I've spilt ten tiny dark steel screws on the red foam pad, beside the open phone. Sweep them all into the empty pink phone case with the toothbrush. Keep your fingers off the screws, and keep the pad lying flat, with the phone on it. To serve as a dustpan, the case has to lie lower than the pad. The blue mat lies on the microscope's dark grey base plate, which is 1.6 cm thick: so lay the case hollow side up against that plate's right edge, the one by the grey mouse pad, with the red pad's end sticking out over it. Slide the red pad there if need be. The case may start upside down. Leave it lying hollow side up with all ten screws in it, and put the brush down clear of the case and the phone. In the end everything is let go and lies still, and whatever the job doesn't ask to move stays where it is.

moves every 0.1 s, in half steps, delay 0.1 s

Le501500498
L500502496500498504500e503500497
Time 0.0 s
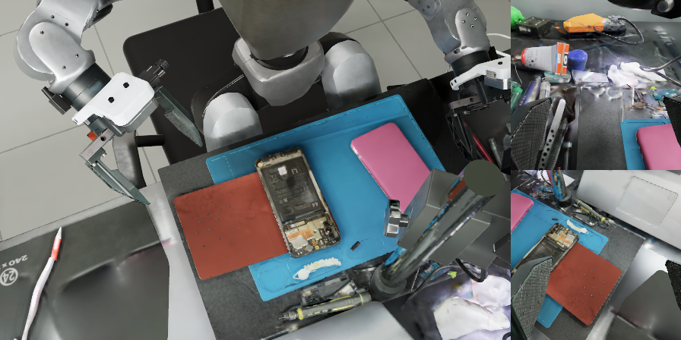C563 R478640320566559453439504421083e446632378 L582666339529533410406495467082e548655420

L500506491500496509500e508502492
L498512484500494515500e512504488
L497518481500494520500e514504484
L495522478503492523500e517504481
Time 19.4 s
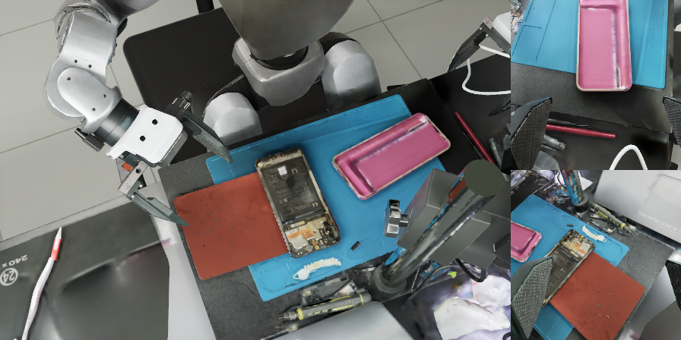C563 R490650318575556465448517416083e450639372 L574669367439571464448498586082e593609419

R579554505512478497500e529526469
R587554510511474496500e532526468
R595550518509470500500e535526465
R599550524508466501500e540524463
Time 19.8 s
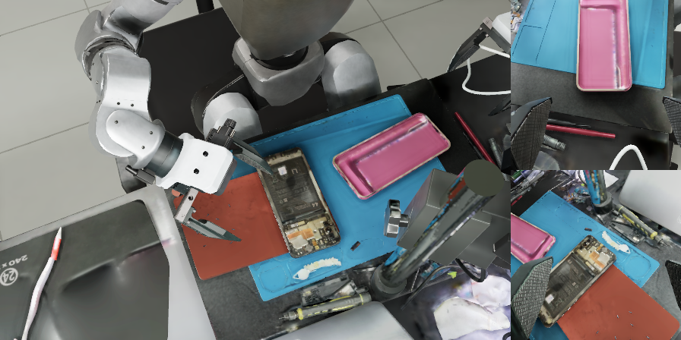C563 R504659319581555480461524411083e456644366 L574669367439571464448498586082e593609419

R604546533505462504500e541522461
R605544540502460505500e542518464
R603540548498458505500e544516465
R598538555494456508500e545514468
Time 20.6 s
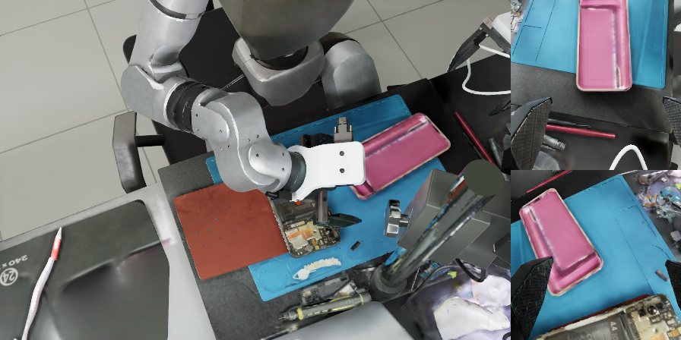C563 R537672334576563516505520402083e471649354 L574669367439571464448498586082e593609419

R560522562481458509500e541500477
R552520556479460508500e538500478
R545518551477462507500e536498479
R537514545478466505500e532496482
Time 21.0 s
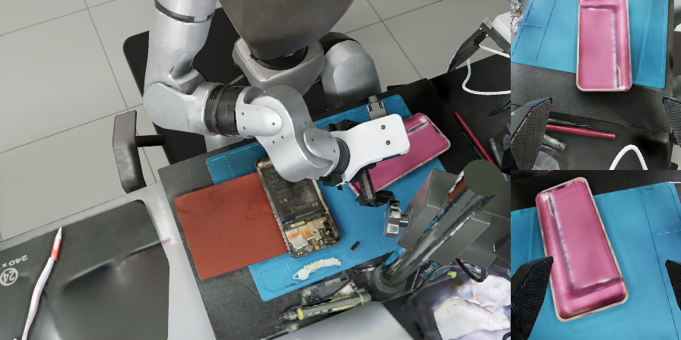C563 R546677343567570526527510404083e477649350 L574669367439571464448498586082e593609419

R530512540481470504500e526496485
R525508533484476502500e523496488
R520502524487482501500e517498490
R515498515490486498500e513498495
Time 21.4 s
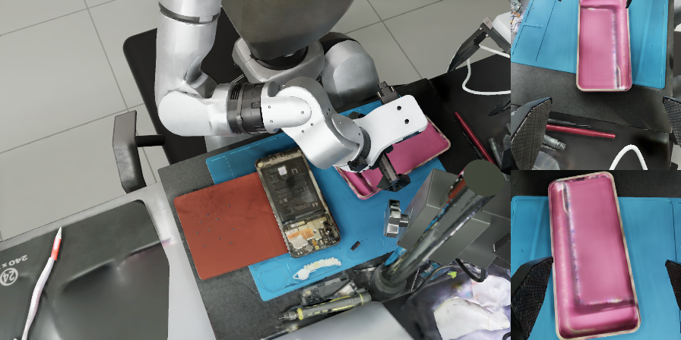C563 R549680348560575529539504408083e481648348 L574669367439571464448498586082e593609419

R512494508493492497500e509498495
R512490503495494496500
R512488503497496497500
R512488503498496495500
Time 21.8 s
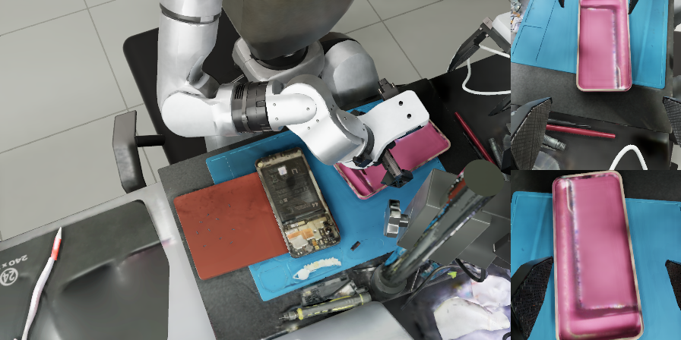C563 R549680349559575528541502409083e481648348 L574669367439571464448498586082e593609419

R509490504
R507492503
R505494502
R504494502
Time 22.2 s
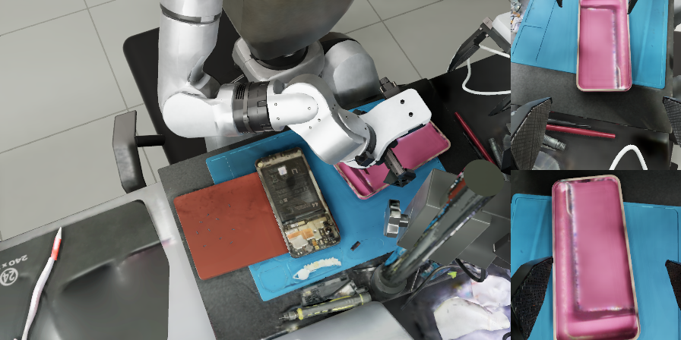C563 R550680349560575528542501409083e482648348 L574669367439571464448498586082e593609419

R504496502
hold
hold
hold
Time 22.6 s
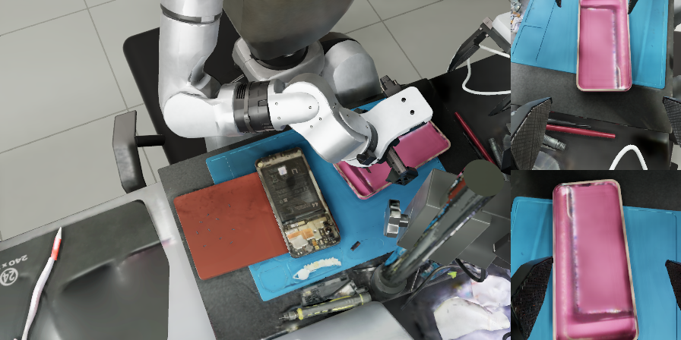C563 R551679349560574529543500410083e482648347 L574669367439571464448498586082e593609419

hold
R506508496499496502460
R514516493499492502460
R517524490501490503460
R517528490502490501477
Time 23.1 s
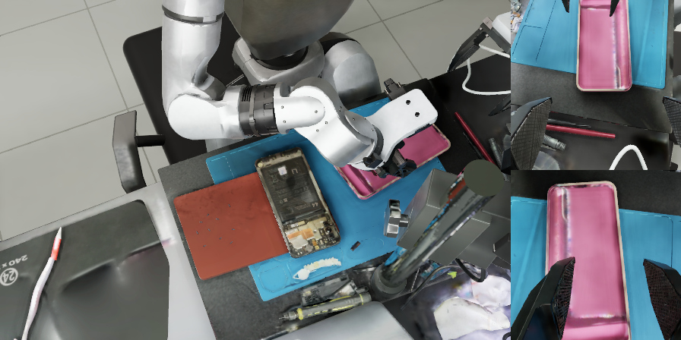C563 R553681348559575530546499411038e484647346 L574669367439571464448498586082e593609419

R517528490502488501489
R512522492502492501500
R512524492501492503500
R511526494501492503500
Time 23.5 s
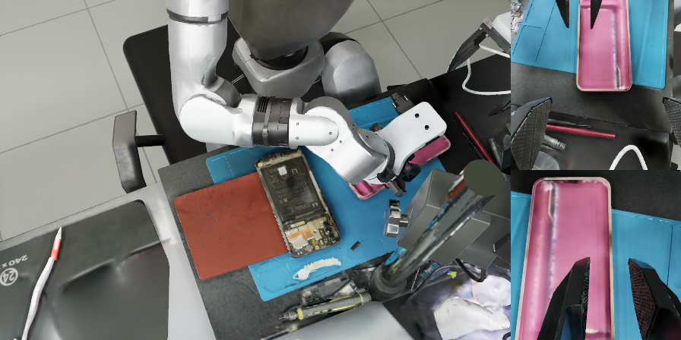C563 R556685346558575533551499414027e488647345 L574669367439571464448498586082e593609419

R509526495501494503500
R501524498
R498518499
R499514497
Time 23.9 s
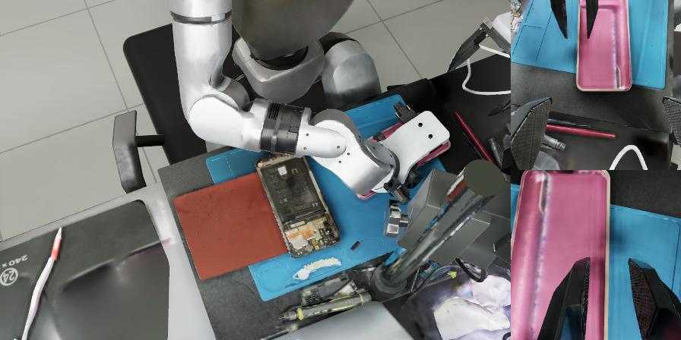C563 R557689346556575535553500415027e490646345 L574669367439571464448498586082e593609419

R499510497500500500489
R498506499502502501489
R498502499500502500494
hold
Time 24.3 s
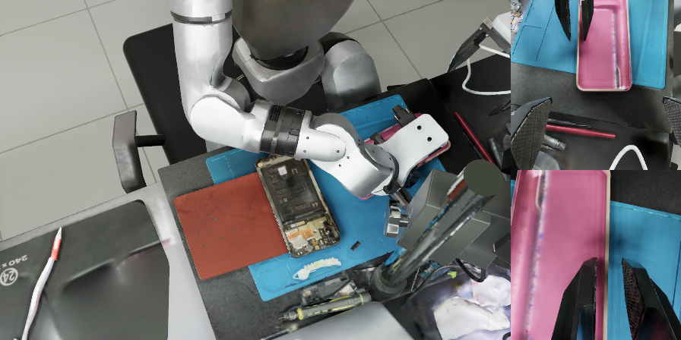C563 R557689346556575535554500416017e490647345 L574669367439571464448498586082e593609419

hold
hold
hold
hold
R500502500502500501484
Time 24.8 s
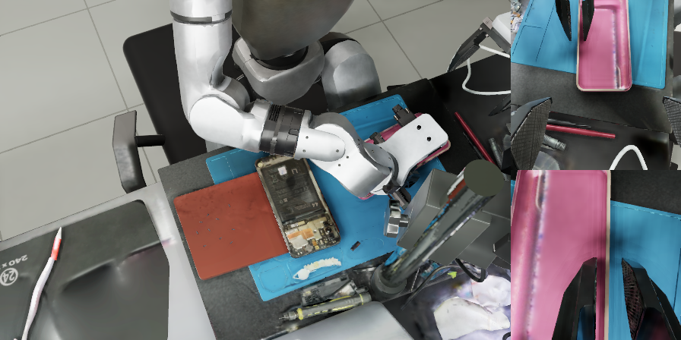C563 R557690346556575535553500415017e490647345 L574669367439571464448498586082e593609419

R500502500502500501484
R498502499500500500495
hold
hold
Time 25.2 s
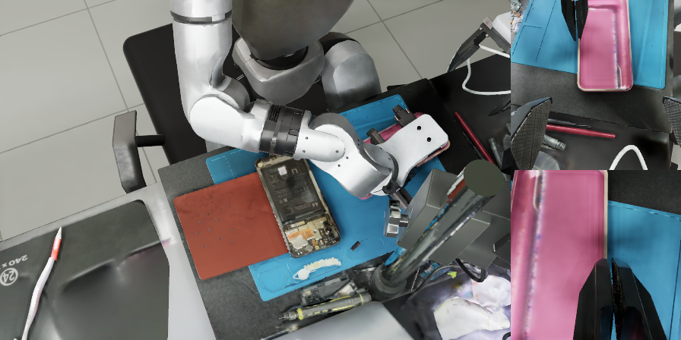C563 R557689346557575535553500415002e489647345 L574669367439571464448498586082e593609419

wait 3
R500490500
R498480499
R490460493500508500499
R484442486500518500499
R481438483501522498499
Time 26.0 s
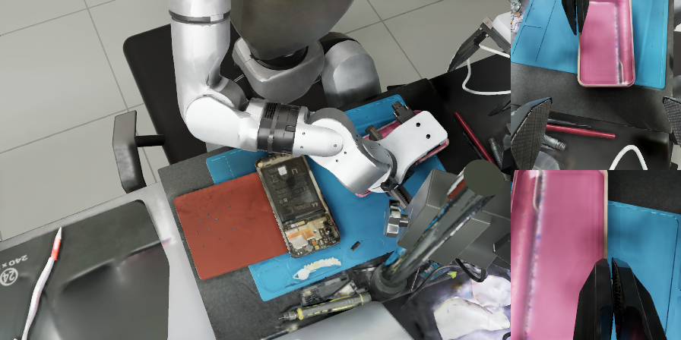C563 R555685345557576532549500413002e488646345 L574669367439571464448498586082e593609419

R482442486502522496499
R489462491501514498499
R496478494501506498499
R499492497
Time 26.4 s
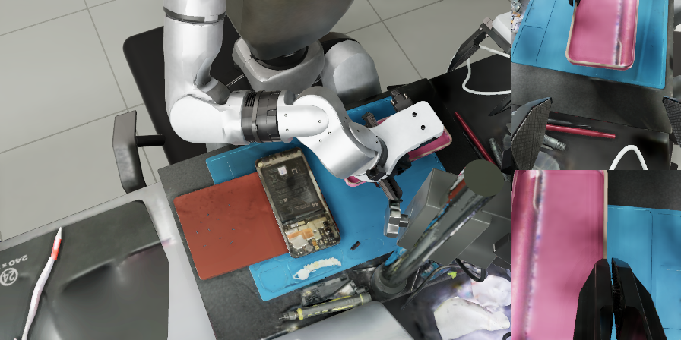C563 R553678343560575527541500409002e484646345 L574669367439571464448498586082e593609419

R502494496
R503494497
R503494499
R503494499
R503496499
hold
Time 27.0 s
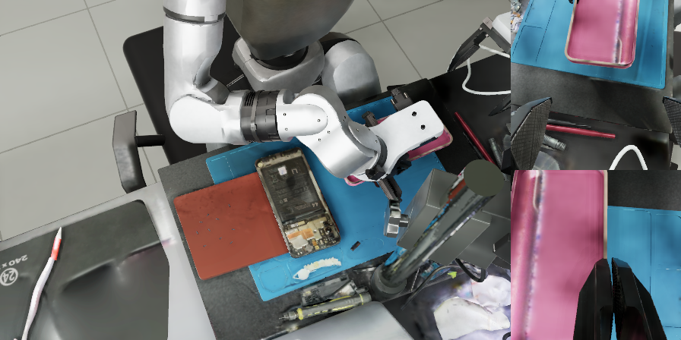C563 R553678343561575527541500409002e484646345 L574669367439571464448498586082e593609419

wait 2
R489498495500506500499 L496502498501502498500
R477496492500512500499 L493502497
R469496491500516500499 L491504496
R474496490500514500499 L491504496502502496500
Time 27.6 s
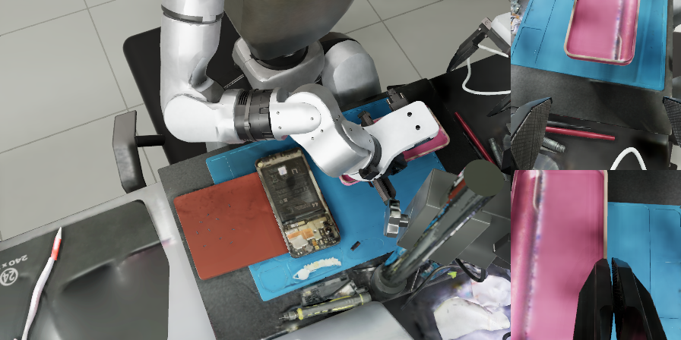C563 R550677342562575525537501407002e482646346 L573669367438571465449498586082e593609419

R474496490500514500499 L492504494
R472498490500516500499 L491504496
R468498488500516500499 L492504494502502496500
R468496488497516501499 L490504493
